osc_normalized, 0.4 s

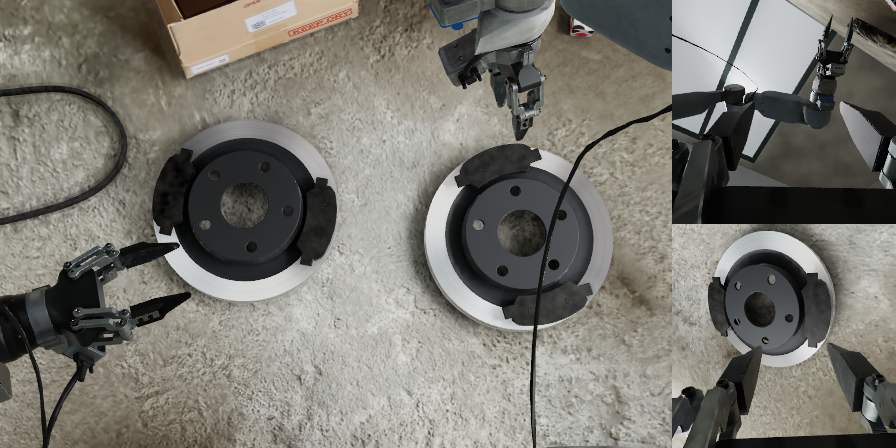R 432 -287 190, -36 0 -93, 93 1 -36, 54. L 349 128 325, 0 -100 1, 87 0 -50, 67. Camera 135 28 1331, 20 -7 -98, -31 -95 0

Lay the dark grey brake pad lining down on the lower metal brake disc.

done
